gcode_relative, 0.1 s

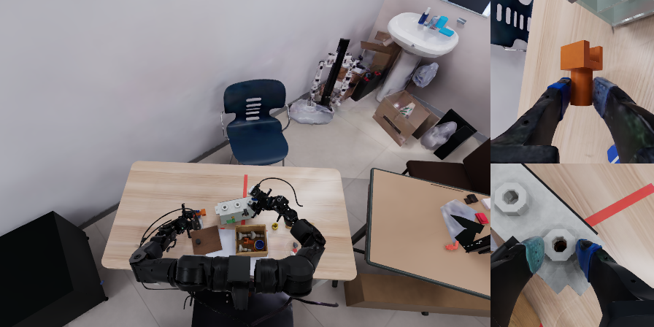R 388 -16 138, 36 62 -70, 87 -50 0, 28. L 328 231 115, 69 -49 -54, -68 -18 -71, 17. Camera -161 -4 1321, 54 1 -84, 4 -100 1

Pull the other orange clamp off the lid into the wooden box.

T1 G91 G1 X-0.2 Y1.1 Z0.9 A0.4 B-0.1 C0.2 S40.6
T2 G91 G1 X0.0 Y0.0 Z0.0 A0.0 B0.0 C0.0 S0.0
